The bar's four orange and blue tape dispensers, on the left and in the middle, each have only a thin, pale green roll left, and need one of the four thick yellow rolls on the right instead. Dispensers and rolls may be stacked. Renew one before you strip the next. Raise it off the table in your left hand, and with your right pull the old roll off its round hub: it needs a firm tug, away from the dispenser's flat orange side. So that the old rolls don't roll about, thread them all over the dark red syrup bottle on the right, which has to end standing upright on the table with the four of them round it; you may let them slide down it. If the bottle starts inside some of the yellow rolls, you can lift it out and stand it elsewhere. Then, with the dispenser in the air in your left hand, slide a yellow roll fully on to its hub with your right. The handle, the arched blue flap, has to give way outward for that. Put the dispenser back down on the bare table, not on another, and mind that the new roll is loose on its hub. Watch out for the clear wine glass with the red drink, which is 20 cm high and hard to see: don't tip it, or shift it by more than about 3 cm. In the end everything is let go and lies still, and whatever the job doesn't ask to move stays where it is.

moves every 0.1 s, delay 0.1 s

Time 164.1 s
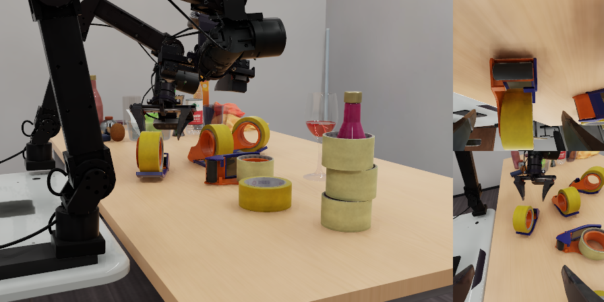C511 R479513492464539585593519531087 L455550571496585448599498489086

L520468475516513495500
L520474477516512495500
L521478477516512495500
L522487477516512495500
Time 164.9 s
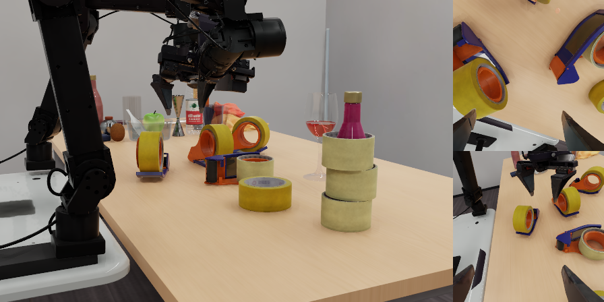C511 R479513492464539585593519531087 L472533549499599484587493451086

L525513479517513493500
L519509488511508494500
L518511490510507494500
L520512490512508494500
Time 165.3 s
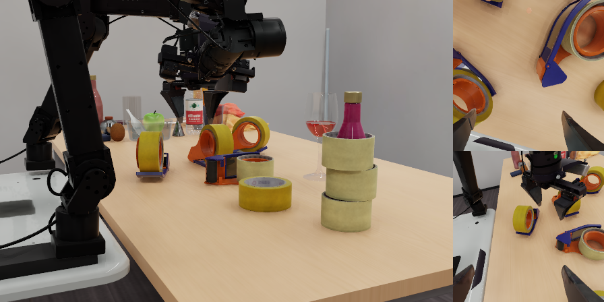C511 R479513492464539585593519531087 L478538541504600500578497438086

L520514485512509494500
L516513488509507494500
L515510493508505494500
L514508496507504495500
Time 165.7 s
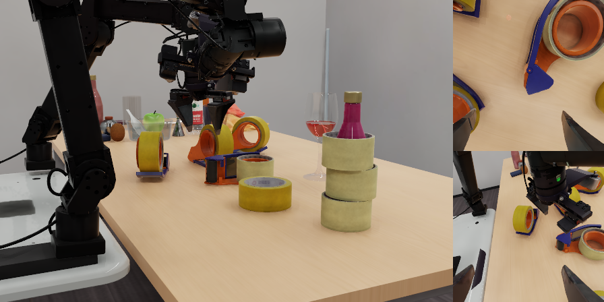C511 R479513492464539585593519531087 L483542535510599510572500430086

L511508497506504497500
L510505497505504497500
L510504498505503496500
L509505497504503496500
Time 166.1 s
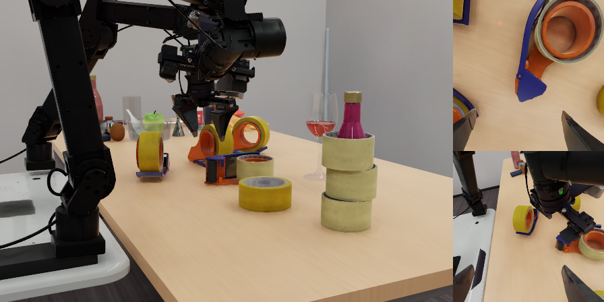C511 R479513492464539585593519531087 L485545533512598515568503427086

L509505497504503497500
L509506498505502497500
L507504500504501498500
L506500501502501498500
